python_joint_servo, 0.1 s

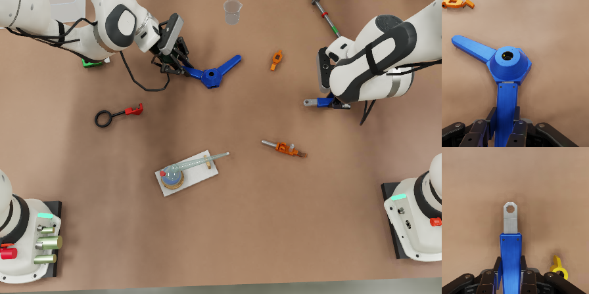R joints 9 9 21 -161 23 173 -81, 324 -353 33, 0 14 -99, 100 -4 -1, 27. L joints 4 53 -42 -109 -14 155 103, 469 83 17, -23 -55 -81, -93 38 0, 26. Camera -185 -6 1067, 34 0 -94, -5 -100 -2
right.servo_j([0.150, 0.154, 0.365, -2.805, 0.407, 3.013, -1.408])
right.gripper.move(0.027)
left.servo_j([0.070, 0.920, -0.731, -1.905, -0.249, 2.703, 1.796])
left.gripper.move(0.026)

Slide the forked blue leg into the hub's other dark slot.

right.servo_j([0.230, 0.089, 0.365, -2.778, 0.378, 2.922, -1.129])
right.gripper.move(0.000)
left.gripper.move(0.000)
